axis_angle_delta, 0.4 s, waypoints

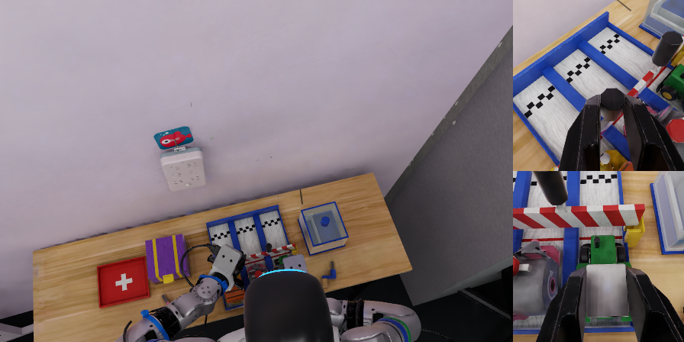R 222 -48 70, 71 16 -69, 21 -98 -2, 27. L 260 73 99, 70 -46 -55, -54 -84 0, 16. Camera -32 31 1159, 44 -1 -90, -5 -100 -1

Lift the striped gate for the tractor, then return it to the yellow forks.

right position: -1.1 -0.3 -0.9; rotation: -0.43 0.88 0.20 2.4; gripper: 0.0
left position: -0.5 0.4 1.4; rotation: 0.51 0.86 -0.08 1.5; gripper: 0.0
